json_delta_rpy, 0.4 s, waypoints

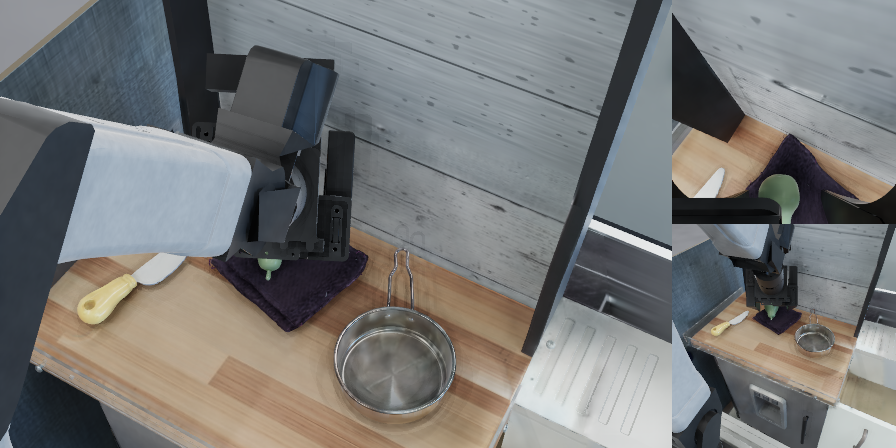R 365 75 34, 60 32 -73, 45 -89 -2, 74. Camera 0 -193 621, 54 31 -78, 50 -87 0

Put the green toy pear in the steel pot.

{"arm": {"position": {"x": 5.0, "y": 4.7, "z": 0.4}, "rotation": {"roll": 0.3, "pitch": -1.7, "yaw": 0.5}}}
